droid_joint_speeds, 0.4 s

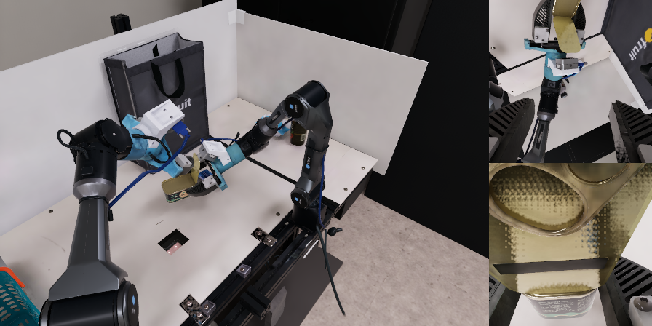R joints -2 91 -29 -81 -57 28, 300 -89 105, 41 83 -39, 91 -39 12, 53. L joints -40 75 -85 -28 62 67, 218 -12 337, 24 -75 -62, 91 -3 40, 75. Camera -284 332 804, 49 -57 -66, -76 -65 0

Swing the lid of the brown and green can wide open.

[-0.02, 0.34, 0.20, 0.56, 0.04, -0.31, 0.88, 0.01, 0.00, 0.02, 0.01, 0.00, 0.00, 0.21]
